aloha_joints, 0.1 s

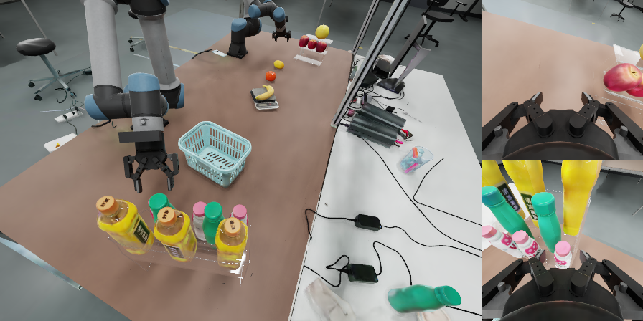R joints -233 -88 126 -173 -92 2, 438 -911 258, 39 -59 -71, -83 -55 0, 73. L joints -205 -108 145 -109 -53 -134, 319 694 132, 4 65 -76, 97 16 18, 85. Camera 755 -1085 759, -23 59 -78, 90 43 7
[-3.577, -1.879, 2.525, -1.904, -0.920, -2.341, 1.00, -4.070, -1.544, 2.202, -3.011, -1.609, 0.042, 0.86]

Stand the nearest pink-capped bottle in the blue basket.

[-3.577, -1.879, 2.525, -1.904, -0.920, -2.341, 0.99, -4.073, -1.480, 2.181, -3.055, -1.607, 0.040, 0.61]
